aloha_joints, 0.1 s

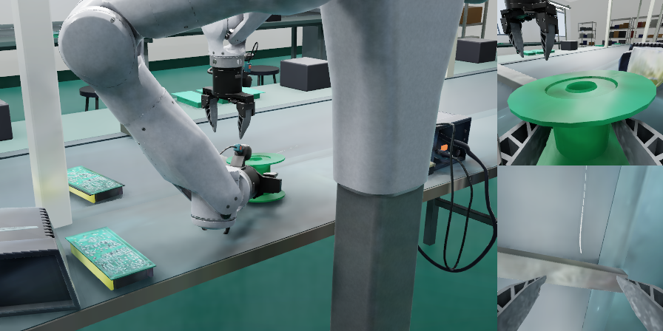R joints 19 -97 -65 -68 -101 -19 -44, 467 -19 88, -1 0 -100, -98 -17 1, 82. L joints 27 -42 57 -105 -35 -48 42, 270 49 41, 59 -78 -21, -80 -60 0, 60. Camera -643 759 460, 76 -57 -32, -60 -80 0
[0.469, -0.726, 0.996, -1.828, -0.619, -0.836, 0.740, 0.73, 0.331, -1.686, -1.134, -1.182, -1.765, -0.336, -0.771, 0.99]

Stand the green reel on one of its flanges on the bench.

[0.503, -0.725, 0.963, -1.806, -0.620, -0.832, 0.718, 0.23, 0.331, -1.686, -1.134, -1.182, -1.765, -0.336, -0.771, 0.99]
